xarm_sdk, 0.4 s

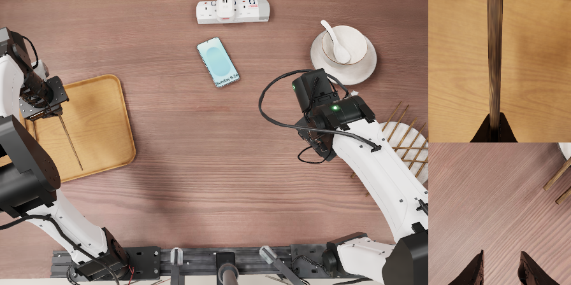R 269 -215 116, 21 -23 -95, -78 -62 -2, 23. L 354 402 79, 1 -1 -100, 45 -89 1, 4. Camera 16 18 889, 30 1 -95, -1 -100 -1
right.set_servo_cartesian([269.2, -214.7, 115.8, -178.7, -17.8, -51.8])
right.set_gripper_position(204)
left.set_servo_cartesian([354.1, 401.8, 78.8, 179.4, -0.4, 26.6])
left.set_gripper_position(40)

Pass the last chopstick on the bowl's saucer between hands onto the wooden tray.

right.set_servo_cartesian([268.7, -264.4, 108.3, -180.4, -19.7, -74.4])
right.set_gripper_position(173)
left.set_servo_cartesian([346.9, 450.1, 56.9, 179.3, 1.6, 18.2])
left.set_gripper_position(0)
